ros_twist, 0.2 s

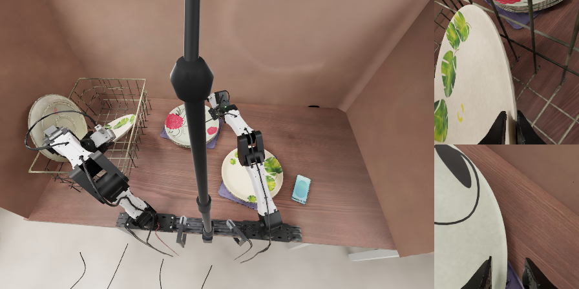R 622 23 78, 64 30 -70, 58 -79 20, 20. L 274 449 209, 65 -30 -70, -69 -63 -36, 7. Camera -180 -30 964, 54 2 -84, 8 -100 2

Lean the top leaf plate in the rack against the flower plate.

right_twist: {linear: {x: 0.000, y: 0.000, z: 0.000}, angular: {x: 0.00, y: 0.00, z: 0.00}}
right_gripper: {position: 0.020}
left_twist: {linear: {x: 0.015, y: 0.010, z: 0.039}, angular: {x: 0.06, y: -0.07, z: 0.01}}
left_gripper: {position: 0.000}
